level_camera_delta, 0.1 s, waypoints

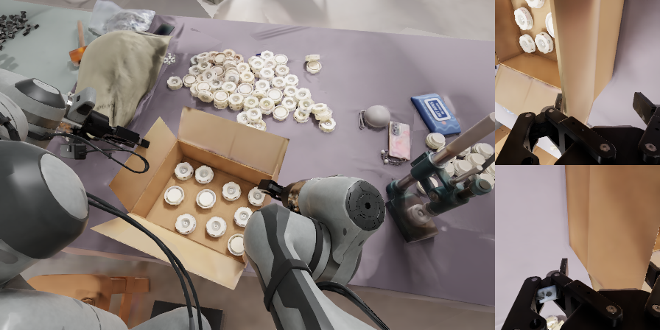R 82 652 231, -25 90 36, -86 -38 34, 87. L -319 661 398, 62 79 3, -74 57 36, 88. Camera 848, 0 89 45, 100 0 0

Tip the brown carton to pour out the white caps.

R510500494505500508500 L500499500500500500499
